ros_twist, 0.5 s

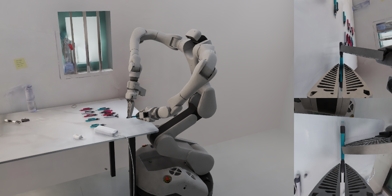R 497 34 55, 25 31 -92, -9 95 29, 9. L 439 45 47, 31 -86 -40, -2 -42 91, 8. Camera 975 1682 810, -32 -88 -34, -94 35 0

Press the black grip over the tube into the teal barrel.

right_twist: {linear: {x: -0.001, y: 0.000, z: 0.000}, angular: {x: -0.08, y: -0.02, z: 0.00}}
right_gripper: {position: 0.000}
left_twist: {linear: {x: -0.001, y: 0.001, z: 0.000}, angular: {x: 0.00, y: 0.00, z: 0.00}}
left_gripper: {position: 0.000}
